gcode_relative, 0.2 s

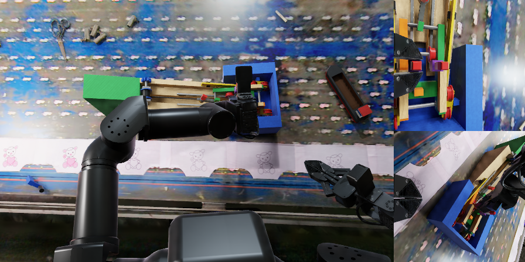R 268 -283 201, 54 54 -65, 70 -71 0, 0. L 512 -82 116, 49 3 -87, 4 -100 -1, 19. Camera 153 -7 1102, 24 7 -97, 1 -100 -7

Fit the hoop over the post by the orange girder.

T2 G91 G1 X0.1 Y0.4 Z-0.6 A0.0 B0.0 C0.0 S5.6
